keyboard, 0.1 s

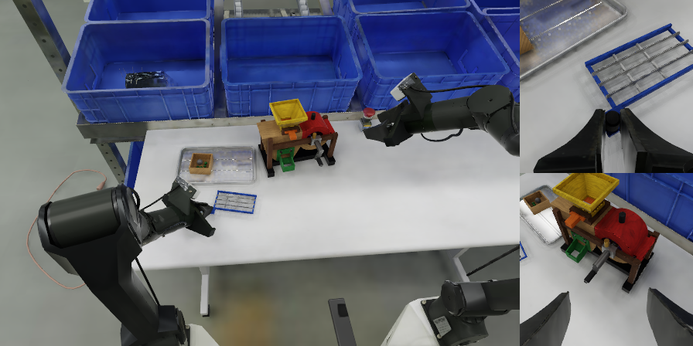R 264 482 526, -59 64 50, 65 0 76, 59. L -140 692 437, 48 63 61, 78 1 -62, 11. Camera 733, 0 78 63, 100 0 0

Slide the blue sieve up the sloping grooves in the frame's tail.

L> a4 r6 w5 k1 q7 l2 x11
